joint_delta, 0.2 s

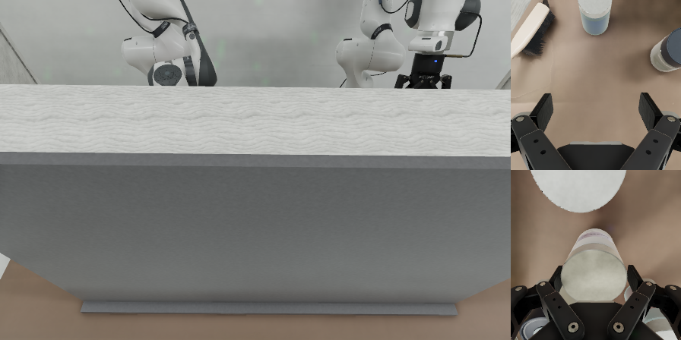R joints 3 -11 16 -141 6 132 89, 429 -234 91, 0 1 -100, -95 -32 0, 87. L joints -16 -61 16 -158 18 127 -8, 371 448 273, 47 0 -88, 0 -100 0, 88. Camera 1055 -30 879, -60 0 -80, -1 100 1

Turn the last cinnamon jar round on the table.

R497515500510485499496501 L499502500501500500500500
